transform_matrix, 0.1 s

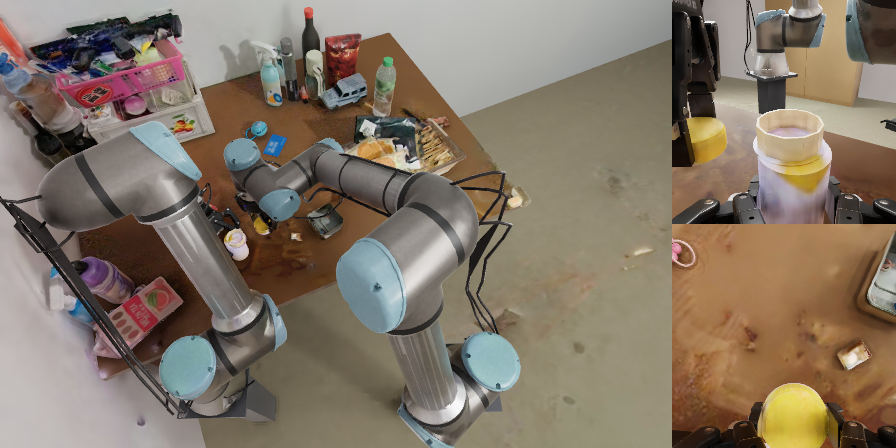R 405 202 78, 1 0 -100, -56 -83 -1, 53. L 353 279 43, -55 -75 -37, -81 59 0, 52. Camera -152 8 1055, 49 -1 -87, -2 -100 0
right matrix: 0.829 -0.560 0.006 0.405 -0.560 -0.829 0.003 0.202 0.003 -0.006 -1.000 0.078; gripper: 0.053
left matrix: -0.218 -0.808 -0.547 0.353 -0.302 0.589 -0.750 0.279 0.928 0.001 -0.372 0.043; gripper: 0.052

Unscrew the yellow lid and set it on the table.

right matrix: 0.829 -0.560 0.003 0.407 -0.560 -0.829 0.000 0.198 0.002 -0.002 -1.000 0.053; gripper: 0.013
left gripper: 0.013
